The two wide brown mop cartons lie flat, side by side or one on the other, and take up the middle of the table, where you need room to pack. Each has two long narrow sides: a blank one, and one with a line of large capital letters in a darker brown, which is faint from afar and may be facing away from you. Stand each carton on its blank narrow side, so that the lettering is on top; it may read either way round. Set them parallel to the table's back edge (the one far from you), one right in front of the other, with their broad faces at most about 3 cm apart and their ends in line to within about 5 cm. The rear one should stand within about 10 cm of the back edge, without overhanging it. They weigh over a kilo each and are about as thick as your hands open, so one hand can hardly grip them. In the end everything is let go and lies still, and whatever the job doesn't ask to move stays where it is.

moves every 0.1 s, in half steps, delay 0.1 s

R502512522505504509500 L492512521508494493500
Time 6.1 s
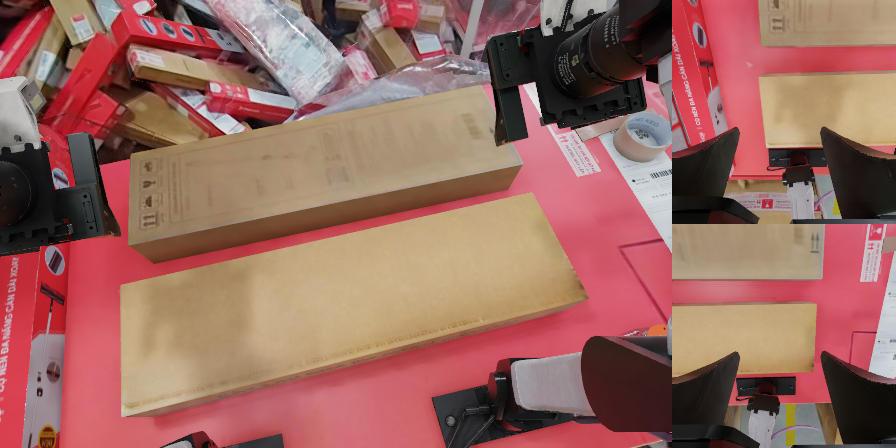C562 R555599334494587549598497517087 L424601306490588546599503517087

R507524546510510518500 L486522544516490489500
R510538568513514530500 L480532566525484480500
R506546575514516540500 L477538576531478470500
R503550580512514547500 L478542580533478463500
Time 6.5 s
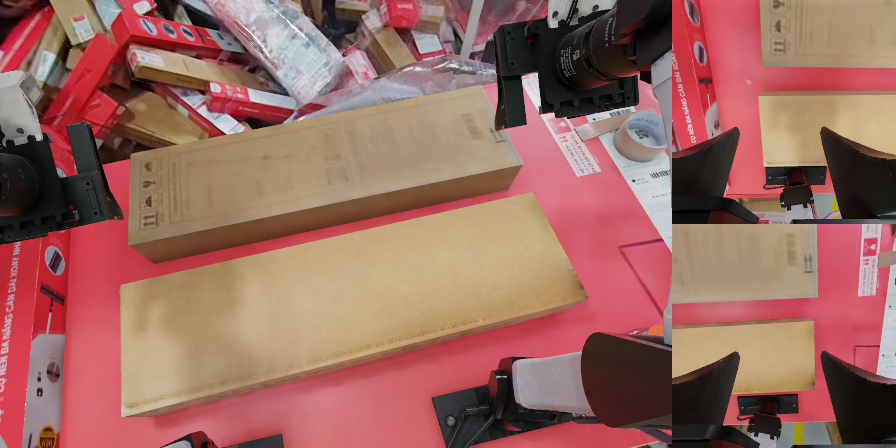C562 R558604343492582556599502511087 L420605314490583554598498521087

R499554582509514552500 L482544580532480459500
R499554582510512553500 L482544580531482455500
R497552580510510553500 L482544580530484453500
R498550578508508554500 L482542579530486453500
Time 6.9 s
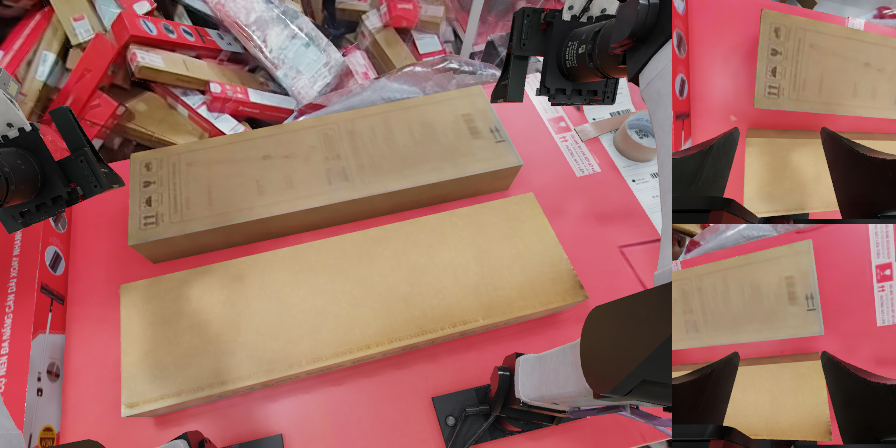C562 R562613359481573566598522503087 L414613329495573568594479529087

R500548575508506556500 L485540575530488453500
R501550573506504555500 L484540574527490452500
R500550571504502555500 L483542570526492453500
R500550569503500553500 L483544568525494451500
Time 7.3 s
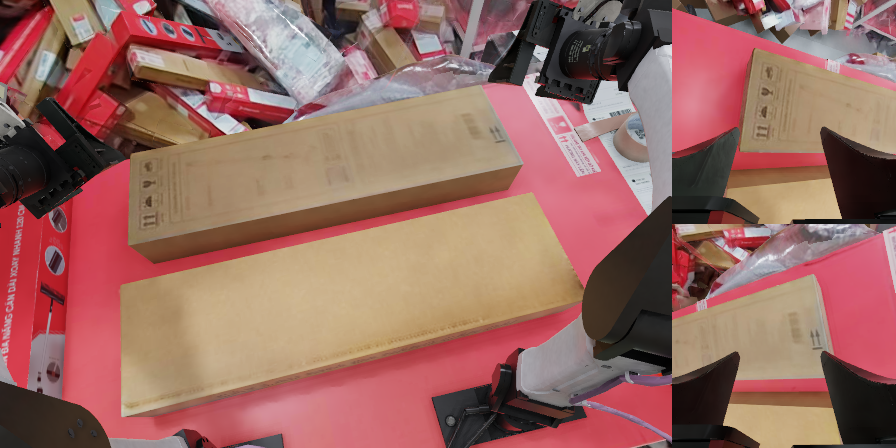C562 R565622374470562573590543501087 L408621343502560580586458529087

R501552566503500553500 L484546565523496451500
R501556560501498552500 L485548561521498452500
R503558558500496550500 L484550559520500454500
R501564552498496549500 L486558552518500455500
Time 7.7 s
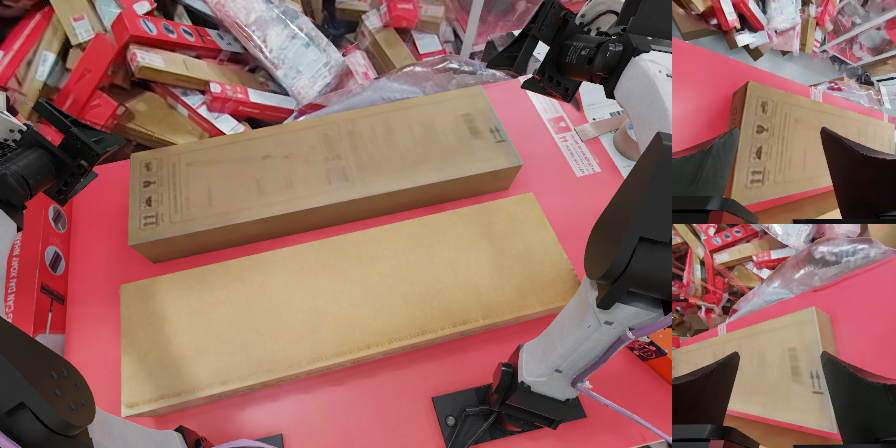C562 R568631388459549577579562503087 L403630355510547588576440524087

R502568549499494546500 L488564550517502457500
R493584531496494537500 L501586531508502464500
R486600515496494528500 L510602518503502470500
R480592497494496521500 L516592504500502479500
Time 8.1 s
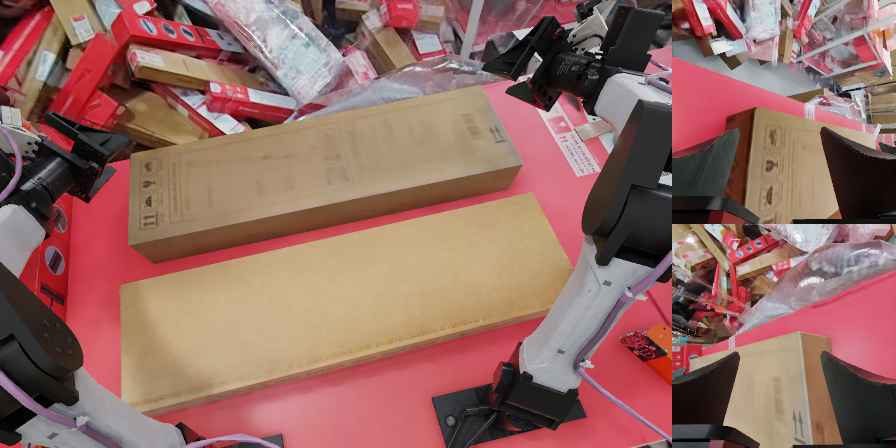C562 R569645397451539578567574505087 L400643364515536592566427517087

R480582489492496515500 L516576499497502484500
R484546488493496511500 L515538500499502490500
R488520493498496507500 L509512502502502493500
R490504495500496506500 L505498503503502495500
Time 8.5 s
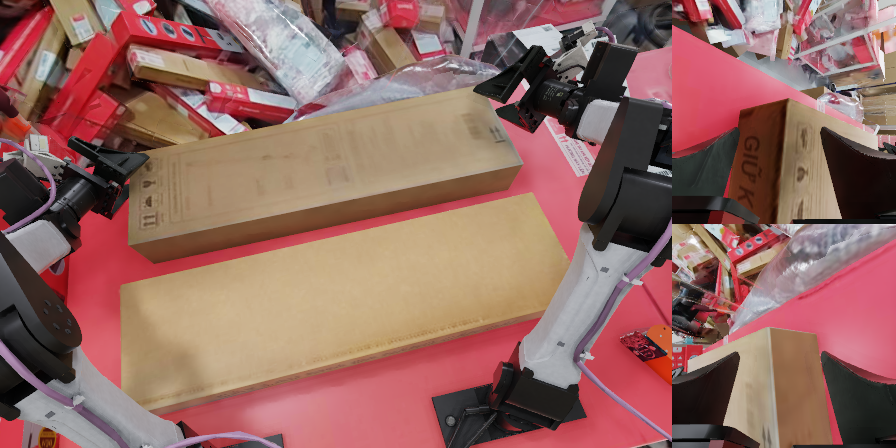C562 R568656397449539577563578502087 L401655364517536592562424519087

R492504494499496504500 L505498503
R492506494497496505500 L506498500
R492504494499496504500 L504500501
R494504493499496504500 L506500500
R492506494499496504500 L504498501
R492504494499496504500 L506498500
R492504494499496504500 L504498501
R492504494499496504500 L504498501
R494504493499496504500 L504498501
R494504493499496504500 L506498500
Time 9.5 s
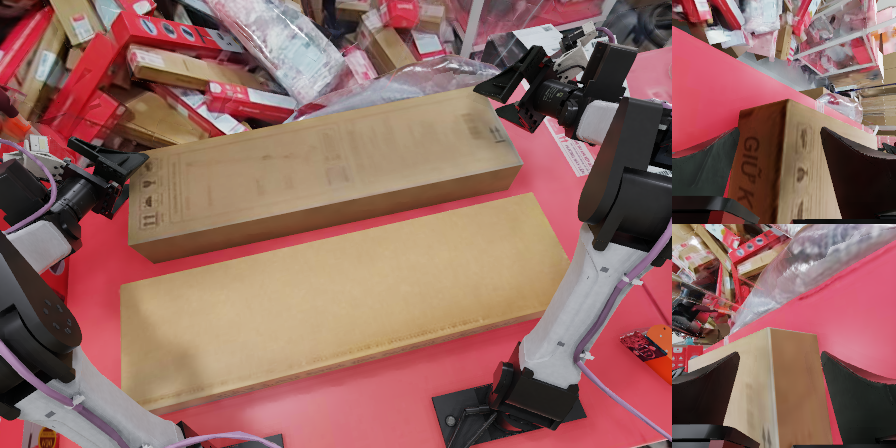C562 R568656397449538577563578503087 L401655364517536592561423519087

R494504495 L506498500
R494504495 L504500501
R494504495
R495504497 L504500501
R495504497
R495502497
R497502497
R497502497
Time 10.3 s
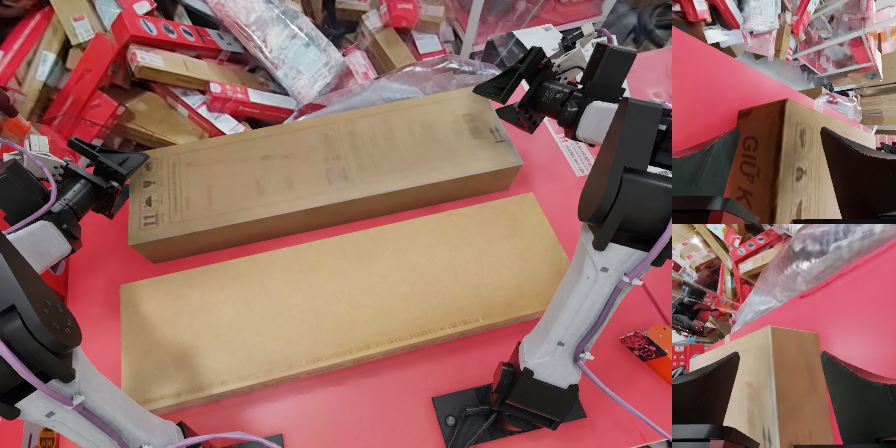C562 R567656396448538577562578503087 L401654364517535592561423518087

R495504497
R495504497
R495504497
R497504497
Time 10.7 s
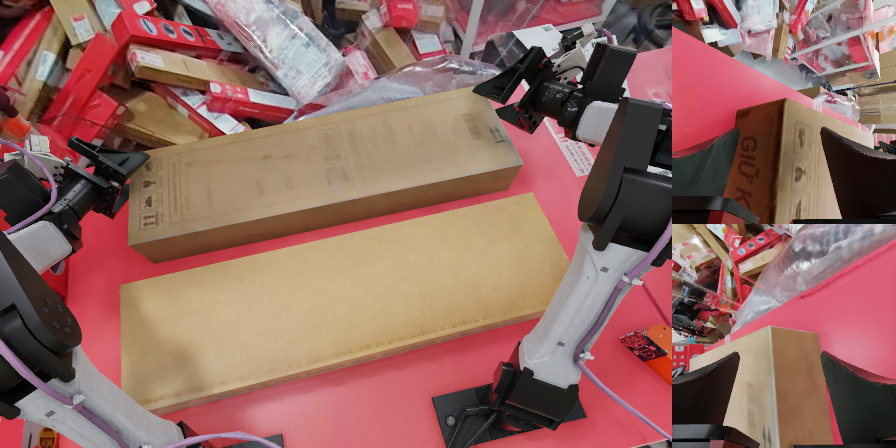C562 R567656396448538577562578503087 L401654364518535592560422518087

R497504497
R497504497
R463504488498492507500 L530500503501506496500
R432502481497488509500 L562498506500512494500
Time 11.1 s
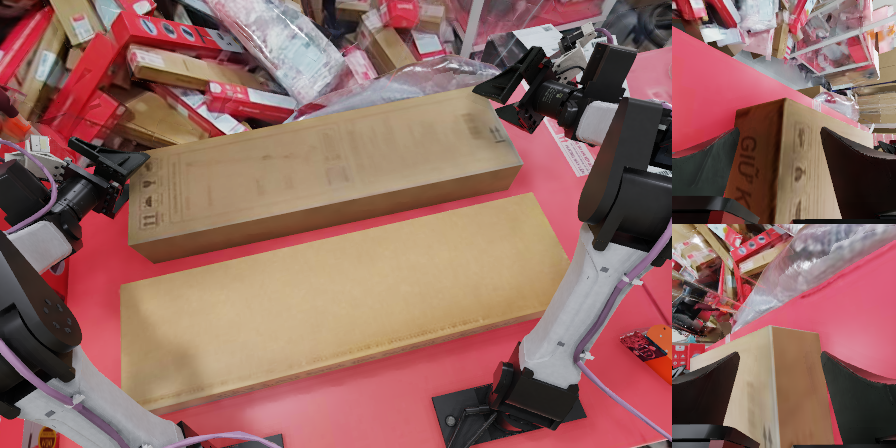C562 R567656396448537577562579504087 L402655364518535592560422517087

R395494464492472521500 L605492502499528484500
R374474454492460528500 L631480498501540475500
R357452440492446536500 L664460489504556465500
R327438422492432544500 L697446483506572457500
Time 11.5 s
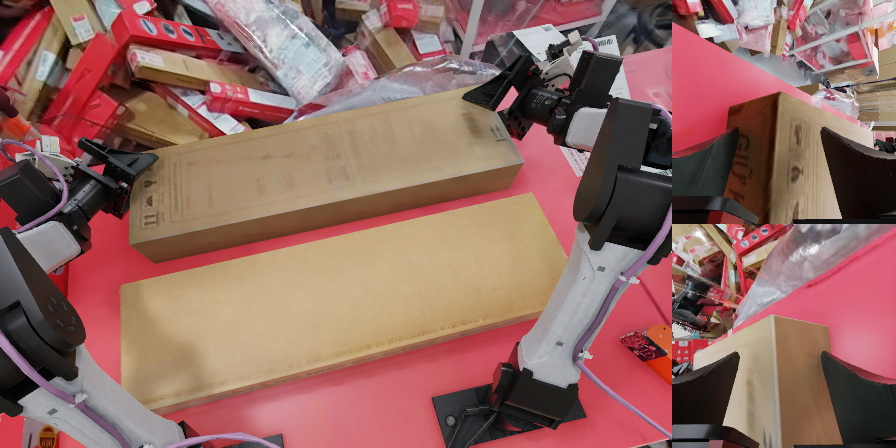C562 R562659395445538575560580503087 L405656364520535592560422517087

R332414427496432543500 L693424482509572460500
R335394428500432542500 L689402483511572461500
R335366430502432541500 L687374482511572461500
R333340431502432541500 L687348482514572462500
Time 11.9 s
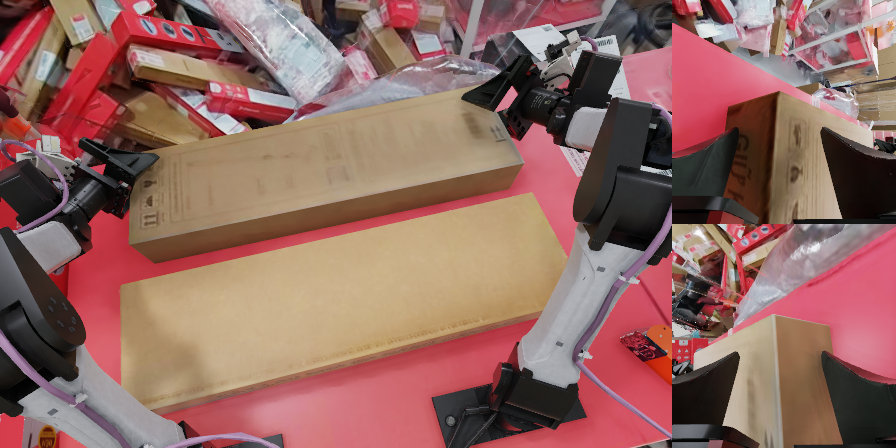C562 R562659394445539574560580503087 L405655364520535591560422517087

R331308431506432542500 L683322485518572463500
R328284434511430545500 L682300487521572465500
R326272433513430544500 L681288486523572466500
R326268433513428544500 L681284486526572467500
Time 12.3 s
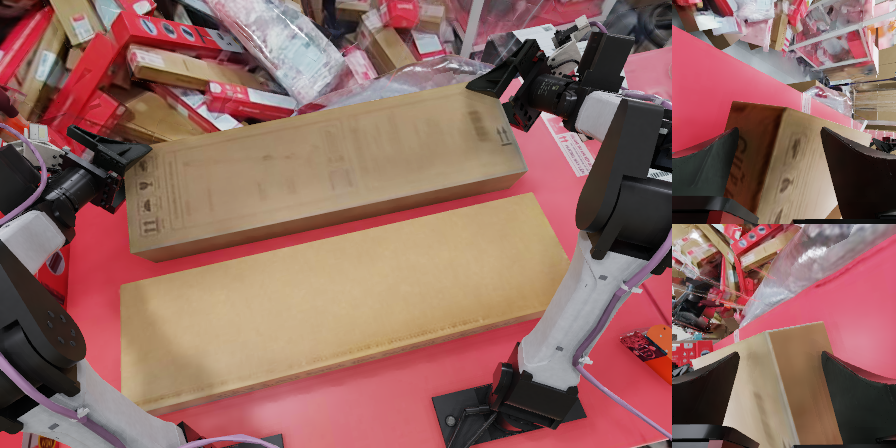C562 R563650394447541574560580499087 L406646363521539590558421521087

R324272427515428544500 L678284482530570468500
R323274423521428544500 L679286478533572469500
R323276417523428541500 L679286472533572471500
R321276410523426541500 L678286468536572473500
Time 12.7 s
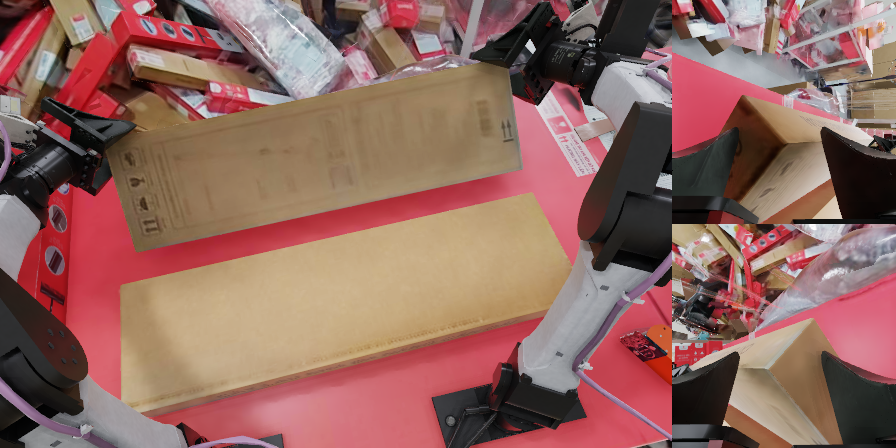C562 R562635396446539575561579503087 L406632364522536591559421518087

R320290408521424542500 L677298464536572473500
R319304404518422540500 L676310462532572474500
R318328402512422540500 L676332460527572471500
R320342401512422540500 L676346462525572472500
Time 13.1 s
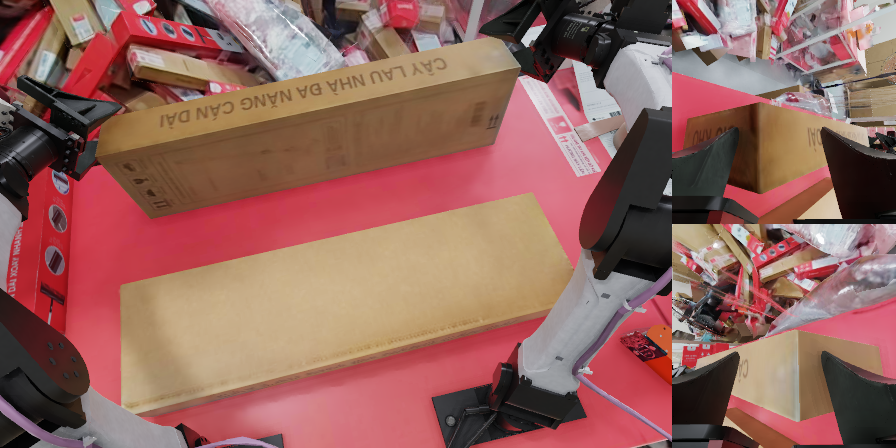C562 R562624397446535577561579507087 L406622363522532592561422513087

R321352403512422540500 L679356463527572471500
R323364403511424538500 L677362464525572472500
R323376405510424539500 L678374466525572472500
R323388405508424539500 L676388466523572472500
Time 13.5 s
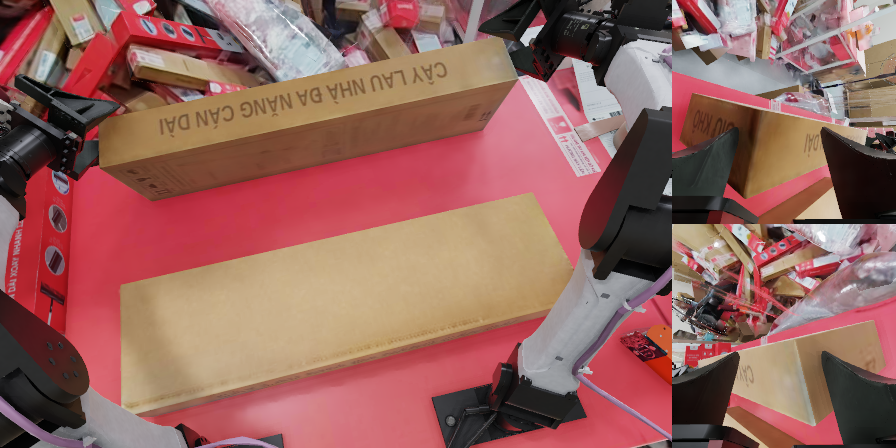C562 R562623397446535576560579506087 L406621363522532592560421513087

R322400407506424540500 L676400466521572471500
R324414406503424539500 L676414468518572470500
R324430408497426540500 L674432469515570466500
R328446412494428542500 L673446471510568464500
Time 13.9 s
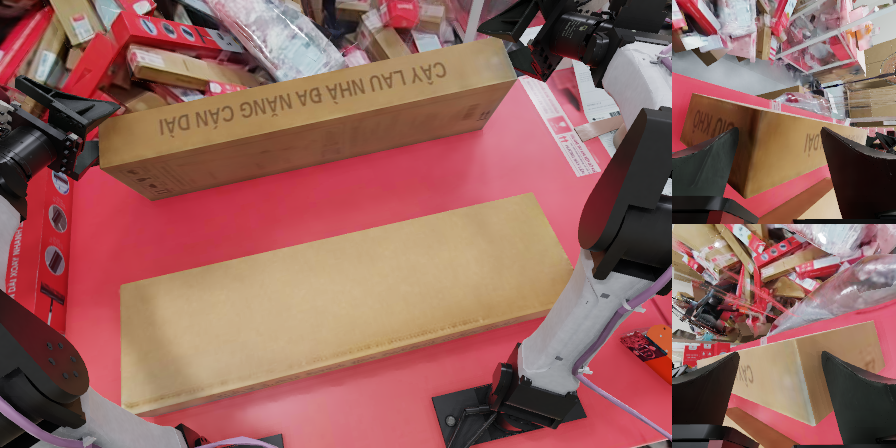C562 R561624397446534577561579508087 L406622363522532592561422512087

R341476420487436539500 L660474475502560464500
R356506430479446535500 L644502478493552462500
R395516450481462527500 L600514485492534473500
R433526470484480515500 L558524491490518482500
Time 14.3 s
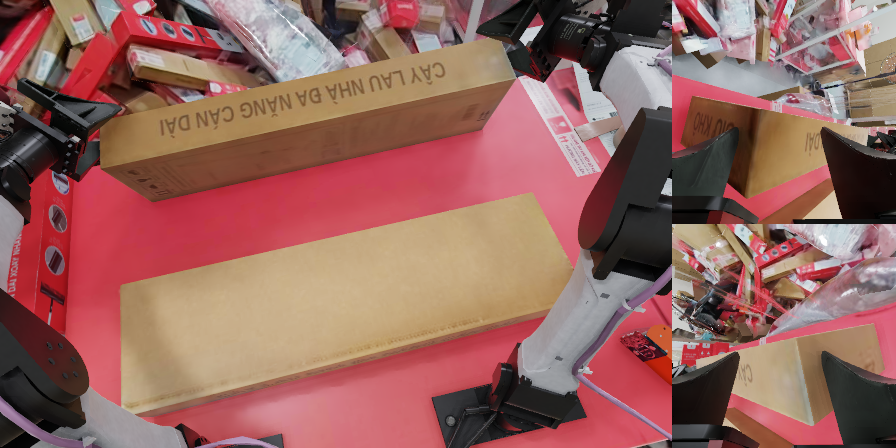C562 R561624397445533577561579510087 L406623363522530593561422511087

R477526486488494508500 L512522490491504492500
R519526501491506498500 L467520489492490500500
R543514506492504500500 L441510484494492500500
R568502511494504500500 L421496480496494501500
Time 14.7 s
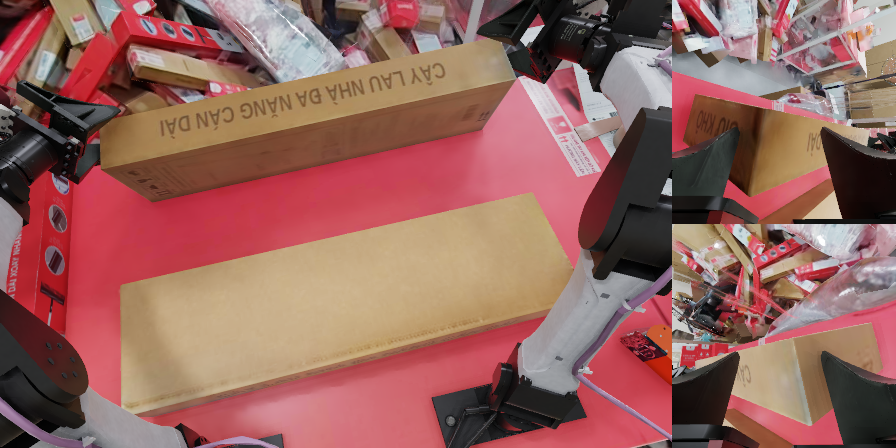C562 R562625397446535577561579507087 L405624362521533592560421514087

R559480503 L432470474
R549450490507498494500 L453438470507500510500
R530442466508496491500 L487436458505504511500
R521448450508494491500 L500440446503504511500
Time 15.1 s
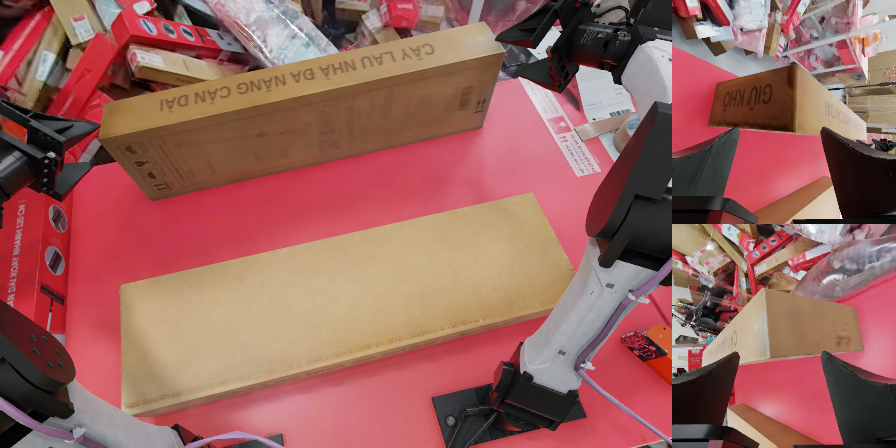C562 R570629395447541574558581497087 L396628358520538590555419522087

R520450440507496489500 L504438436504502513500
R517446432509496489500 L506440429505502515500
R510450451513496488500 L504454449506502513500
R504458472514496490500 L500466471508502512500
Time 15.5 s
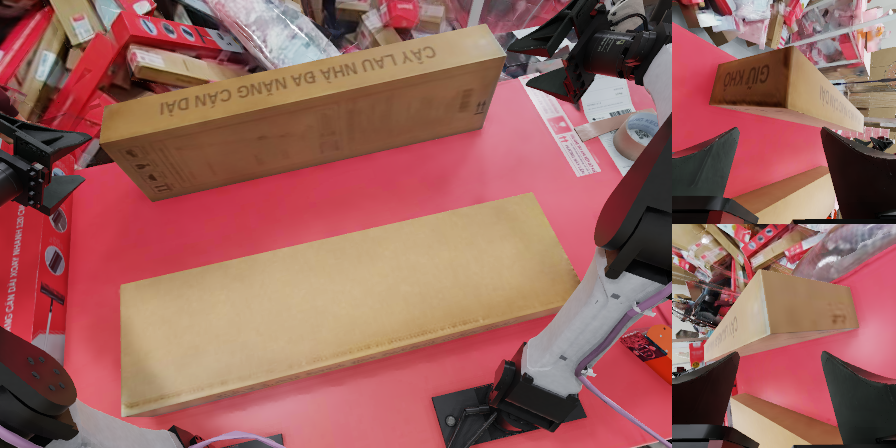C562 R573627387446544572559581495087 L397624349521541589555420524087

R502466485510496493500 L500472485507502510500
R500470487509498495500 L500472487505502509500
R501468489509498495500 L498470488507500510500
R502468491509498495500 L499468490507500510500
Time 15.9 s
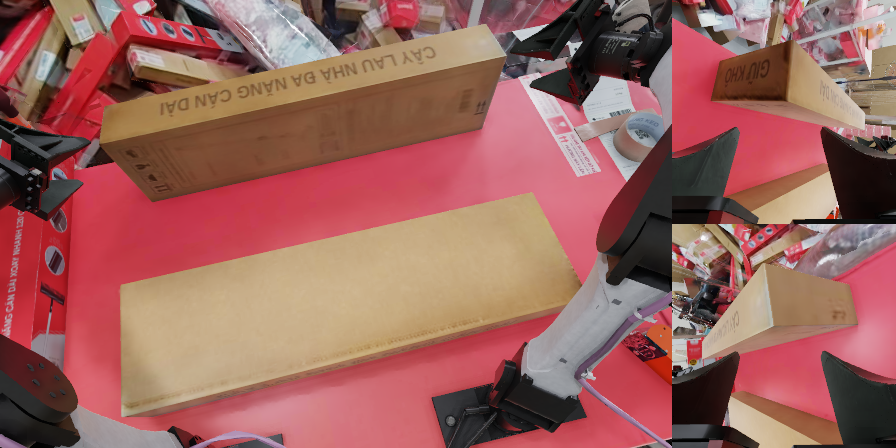C562 R573626386446544572560580496087 L397624348521541589556420523087

R502466491511498495500 L497468490507500510500
R502466491511498495500 L497466490507500510500
R503466491511498495500 L497466490507500510500
R503466491510498493500 L497466490507500510500
R503466491510498493500 L497466490507500510500
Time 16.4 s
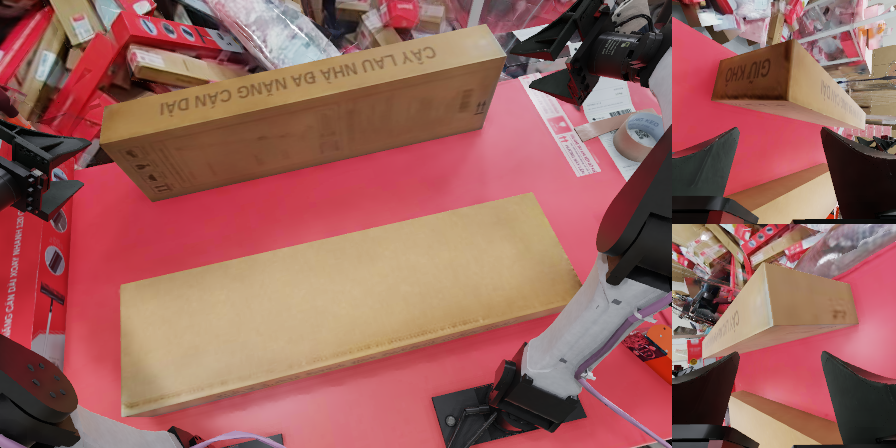C562 R573626386446543572559580496087 L398624347521541589556421523087

R503466491510500493500 L497468490507500508500
R503466491509500495500 L498478494504500505500
R503466491509500495500 L499492496
R503464491509500495500 L499498498
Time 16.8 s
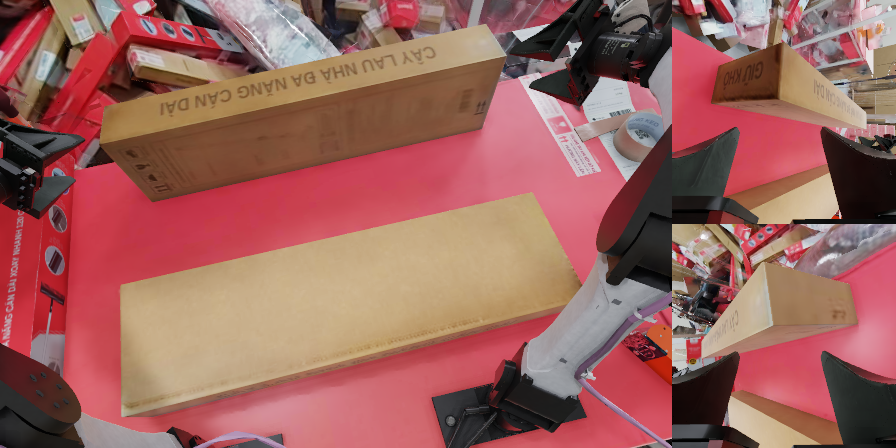C562 R573627386446544572560580496087 L397620346519539590559422521087

R504464493509500495500 L498496501
R504464493509500495500
R504464493509500495500
R504464493509500495500 L498496501
R504464493509500495500 L498496501
R502466493509500495500 L498496501
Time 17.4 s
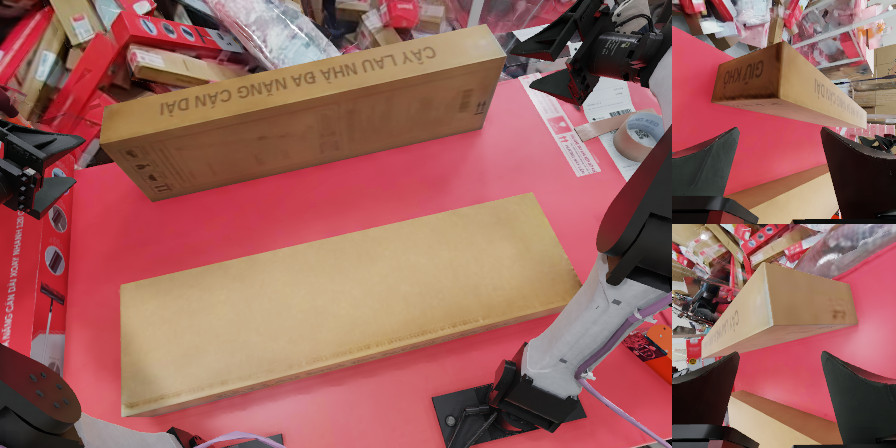C562 R573626385446543572560580496087 L398620346520539590559422521087

R502472493509498495500 L496496501
R501484496505498496500 L498494501
R500496500 L498496501
L498494501
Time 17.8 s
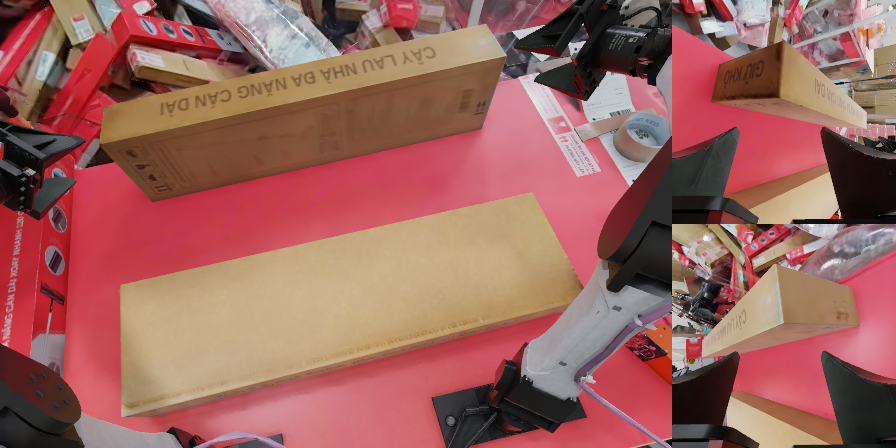C562 R573623385447542574561579499087 L397621346520539590559422521087

L499496502
R501496502 L499496502
L499494502
L499494502
R501496502 L499494502
R501496502 L499494502
R501496502 L499494502
R501496502 L499494502
R508496471 L503494470
R513496438 L511496438
R520504398498500499500 L522504399496500501500
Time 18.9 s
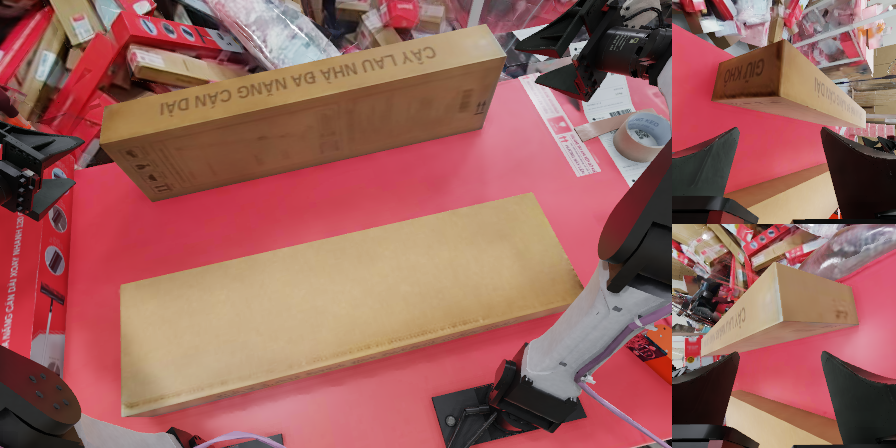C562 R574622383447542573561579499087 L397620344519539590559422522087

R519514375491500498500 L533518380491502498500
R517528374488498495500 L536532376485502500500
R515536381485496492500 L534540381484504501500
R514542387484496490500 L533544388482504503500
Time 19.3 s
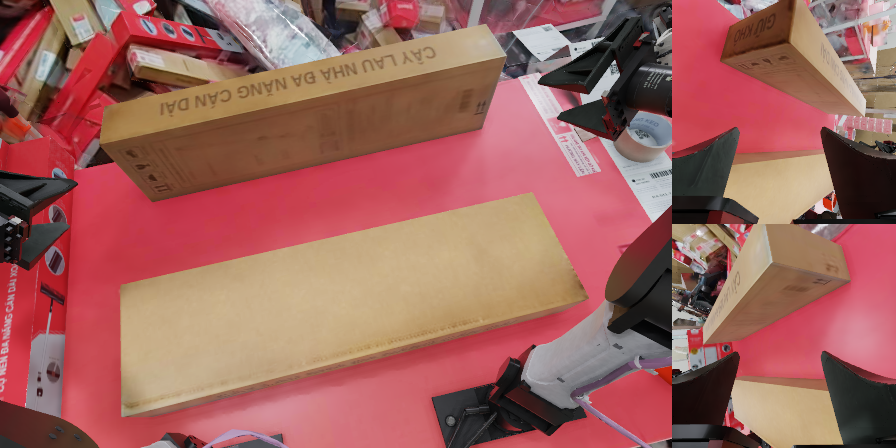C562 R577622362448548571560579491087 L402620324518545587555422529087

R515544391486496488500 L529546393482506503500
R517548390485496486500 L529548393480506504500
R519552388483496484500 L528550391479506506500
R521560383478494483500 L529558387477506507500
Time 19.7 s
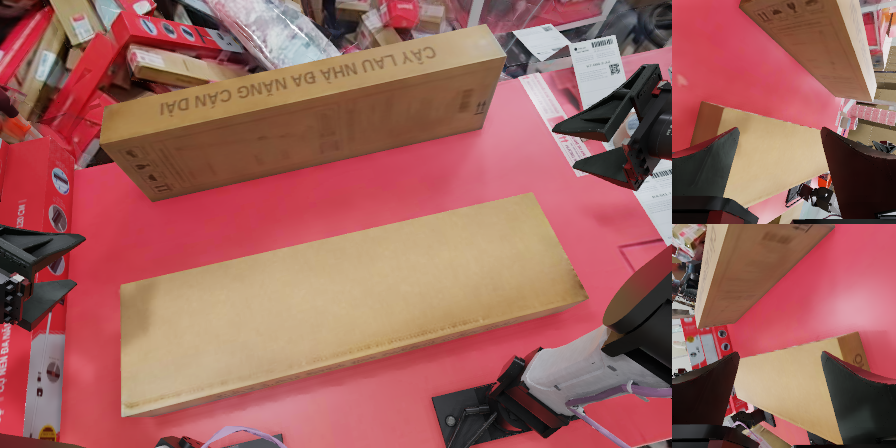C562 R579626343449555566561577482087 L407624305520555581552424539087

R522568379476494482500 L528564383476506509500
R521582381478494482500 L528582383475508507500
R515592381476492482500 L531594386473508508500
R502614410480492487500 L532618417479510506500
